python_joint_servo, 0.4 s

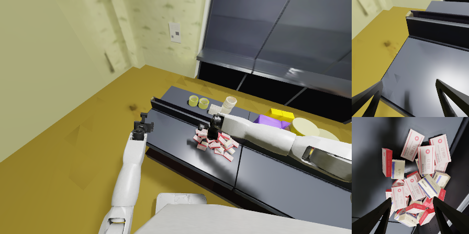R joints -52 -44 85 87 -4 -53 49, 540 -194 131, 3 -2 -100, 98 -20 4, 69. L joints -5 9 1 -96 0 40 1, 605 294 178, 79 7 -61, -1 -99 -14, 89. Torso joints -135. Base. Camera 158 60 896, 58 1 -82, 2 -100 0
right.servo_j([-0.902, -0.776, 1.488, 1.520, -0.070, -0.918, 0.861])
right.gripper.move(0.069)
left.servo_j([-0.083, 0.151, 0.011, -1.683, -0.001, 0.694, 0.016])
left.gripper.move(0.089)
torso.move(-0.135)
base.move(0.000, 0.000, 0.000)

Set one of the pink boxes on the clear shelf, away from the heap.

right.servo_j([-1.025, -0.580, 1.650, 1.329, 0.005, -0.932, 0.951])
right.gripper.move(0.059)
base.move(0.000, 0.000, 0.001)
